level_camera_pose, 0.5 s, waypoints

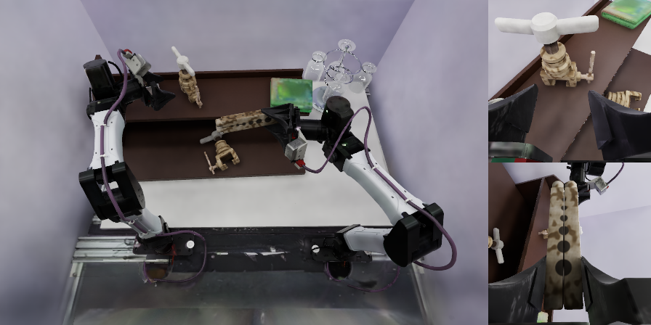R 70 612 456, -100 5 8, -3 -98 22, 44. L -243 652 611, 76 17 62, 63 6 -78, 70. Camera 971, 1 89 46, 100 -2 0
R518653364400505508497402522044 L439663403576517562563506422070

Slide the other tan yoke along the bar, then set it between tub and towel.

R536646358406498535505400508000 L446677382570545556559509419070
